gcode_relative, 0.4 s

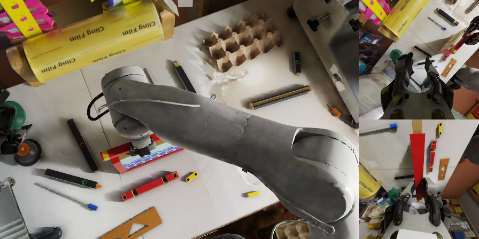R 435 -2 207, -2 3 -100, -100 4 2, 19. L 531 210 317, 42 -49 -76, -77 -64 0, 28. Camera 200 2 1063, 28 -12 -95, -39 -92 0

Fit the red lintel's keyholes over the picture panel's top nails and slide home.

T1 G91 G1 X0.9 Y-1.0 Z-0.3 A-0.9 B-0.1 C0.4 S4.2
